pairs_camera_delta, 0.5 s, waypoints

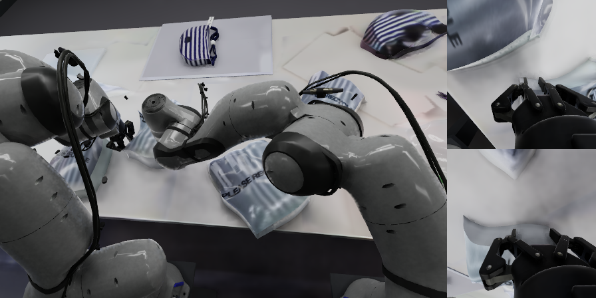R -186 19 967, 0 42 91, -58 74 -34, 89. L -395 -13 1021, 11 54 83, 44 -78 45, 37. Camera 838, -13 -52 -84

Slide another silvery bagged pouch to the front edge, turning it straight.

R: position x=-12 y=+59 z=-44 rotation rx=-4.8 ry=-2.7 rz=-11.4 grip=-1 | L: position x=+3 y=+97 z=-66 rotation rx=-0.4 ry=-4.9 rz=-10.3 grip=-1
